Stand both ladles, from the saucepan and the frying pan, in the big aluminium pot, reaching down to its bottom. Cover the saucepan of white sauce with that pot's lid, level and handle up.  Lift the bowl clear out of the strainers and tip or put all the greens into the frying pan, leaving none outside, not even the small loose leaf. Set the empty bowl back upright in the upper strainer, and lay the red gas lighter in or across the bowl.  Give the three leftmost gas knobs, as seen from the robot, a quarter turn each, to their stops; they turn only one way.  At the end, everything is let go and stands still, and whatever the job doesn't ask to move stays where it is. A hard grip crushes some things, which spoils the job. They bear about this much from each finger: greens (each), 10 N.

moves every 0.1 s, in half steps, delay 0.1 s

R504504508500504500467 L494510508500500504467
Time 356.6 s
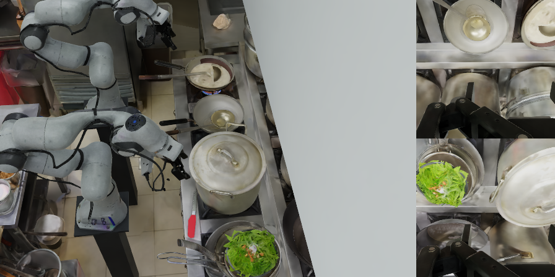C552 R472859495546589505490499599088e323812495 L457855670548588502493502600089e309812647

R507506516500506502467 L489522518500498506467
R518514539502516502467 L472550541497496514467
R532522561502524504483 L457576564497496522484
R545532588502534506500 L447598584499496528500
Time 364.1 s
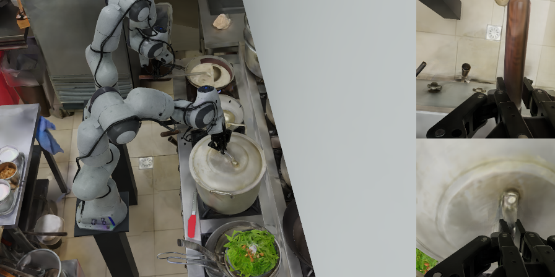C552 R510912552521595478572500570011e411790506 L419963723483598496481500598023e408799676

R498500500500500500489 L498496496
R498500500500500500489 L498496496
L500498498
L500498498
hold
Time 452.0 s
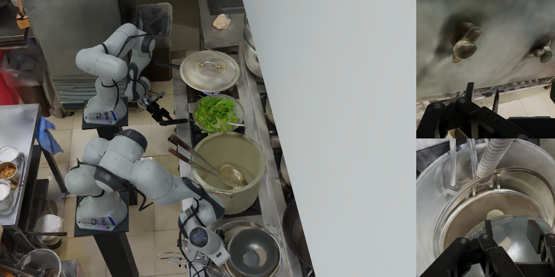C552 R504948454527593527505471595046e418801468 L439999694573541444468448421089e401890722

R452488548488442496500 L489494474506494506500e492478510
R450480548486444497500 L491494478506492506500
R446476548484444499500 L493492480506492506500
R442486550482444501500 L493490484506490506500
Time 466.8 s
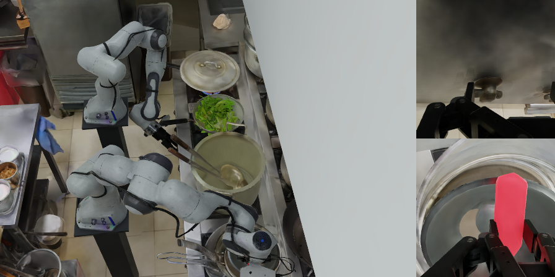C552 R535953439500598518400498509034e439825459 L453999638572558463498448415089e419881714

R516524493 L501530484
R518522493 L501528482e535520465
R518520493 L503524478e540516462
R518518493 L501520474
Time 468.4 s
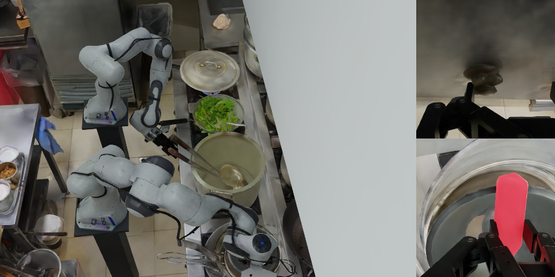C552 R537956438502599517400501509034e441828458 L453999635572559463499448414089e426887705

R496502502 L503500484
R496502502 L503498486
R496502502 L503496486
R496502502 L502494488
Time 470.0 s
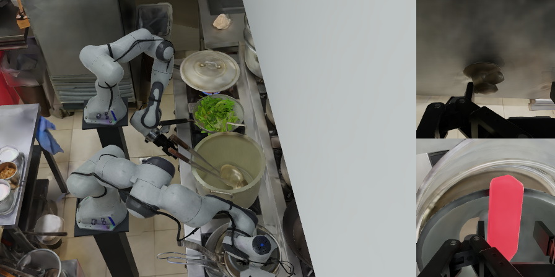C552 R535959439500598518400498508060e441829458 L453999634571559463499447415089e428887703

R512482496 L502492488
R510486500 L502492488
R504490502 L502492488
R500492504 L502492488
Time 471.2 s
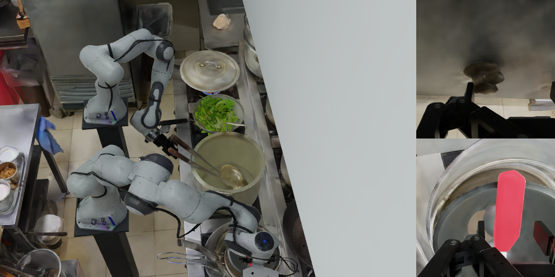C552 R538946437501599517400500508060e438823460 L453999634572559462499447415089e429887702

R431370469 L463522519
R419378465 L457522524
R419394467 L459520526
R425408469 L461518528e490518504
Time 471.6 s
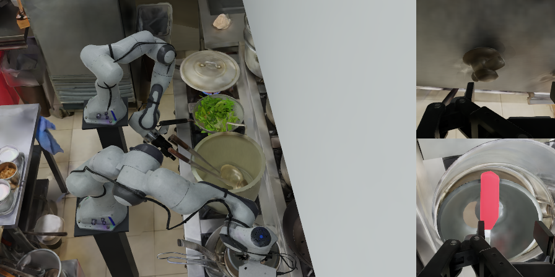C552 R530926431501598517400500508060e430812462 L448999633571559461498446416089e431889700

R437428477 L467516527e494516502
R449442484 L471514525
R462462492 L477512521
R472478497 L483510521
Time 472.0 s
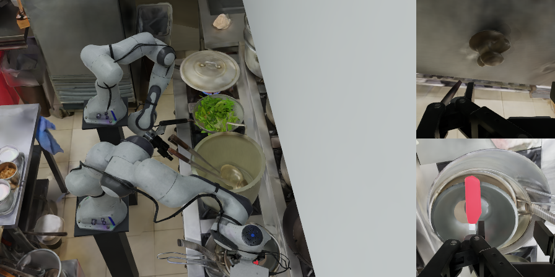C552 R523915427501599517400499508060e423806465 L445999634571558461498446416089e430890699

R482492499 L487508523
R486500501 L487508523
R490504502 L487506525e496502504
R490504502 L489506522e496502504
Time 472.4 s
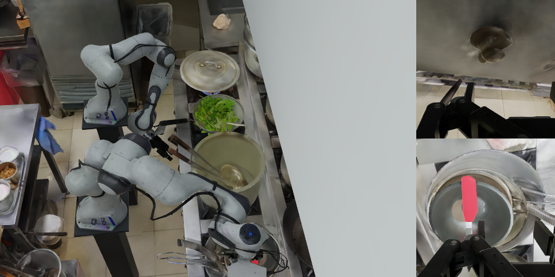C552 R521914427500599517400499508060e422804466 L444999635571559462498447415089e430891699

R492502500 L493504514
R492502500 L498502504
R494500498
R496500498
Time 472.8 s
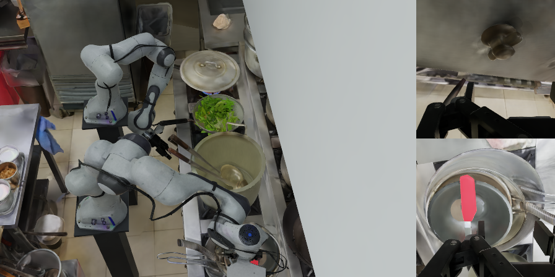C552 R521914427501598518400499508060e421804466 L443999637571558462498447415089e430891699

hold
hold
hold
hold
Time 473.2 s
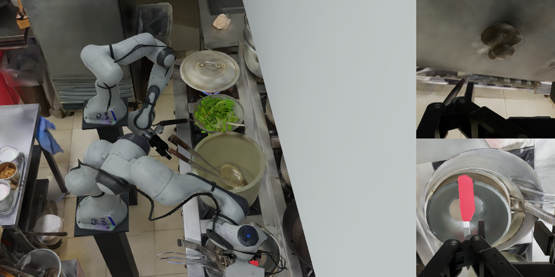C552 R520914427501598518400499508060e421804466 L443999637571558462498447415089e430891699

hold
hold
hold
hold
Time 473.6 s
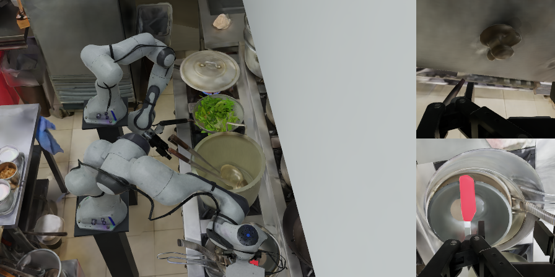C552 R520914427501598518400500508060e421804466 L443999636572558461498446416089e430891699

hold
hold
hold
hold
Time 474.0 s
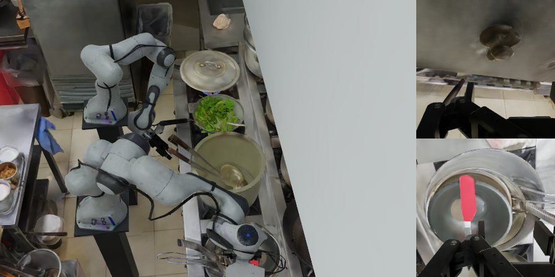C552 R520914427501598518400500508060e421804466 L444999636572558461498446416089e430891699

hold
hold
hold
hold
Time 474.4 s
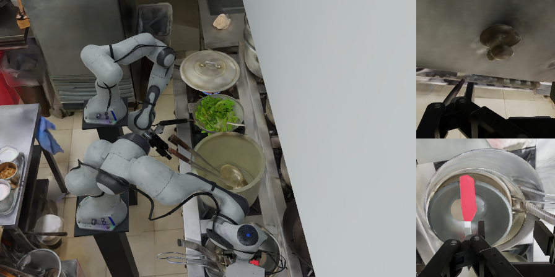C552 R520914427501598518400500508060e421804466 L444999636572558461498446416089e430891699

hold
hold
hold
hold
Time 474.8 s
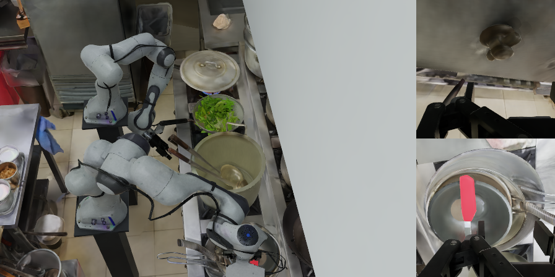C552 R520914427501598518400500508060e421804466 L444999636572558461498446416089e430891699

done
